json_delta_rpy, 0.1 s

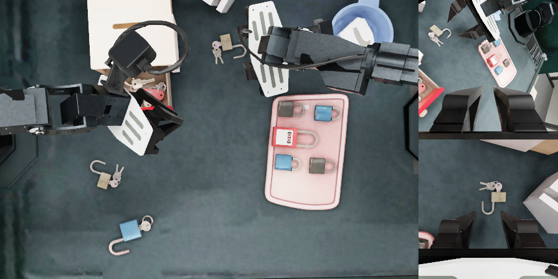R 142 -50 53, 16 28 -94, 96 19 22, 39. L 17 72 197, -3 -73 -69, -55 -56 62, 16. Camera -2 16 869, -2 0 -100, -1 -100 0

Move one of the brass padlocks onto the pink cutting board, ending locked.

{"right": {"position": {"x": -0.9, "y": -0.4, "z": -0.1}, "rotation": {"roll": 0.0, "pitch": -0.3, "yaw": 0.2}}, "left": {"position": {"x": 0.1, "y": 0.0, "z": -0.3}, "rotation": {"roll": 0.0, "pitch": -0.4, "yaw": -0.2}, "grip": 0.29}}
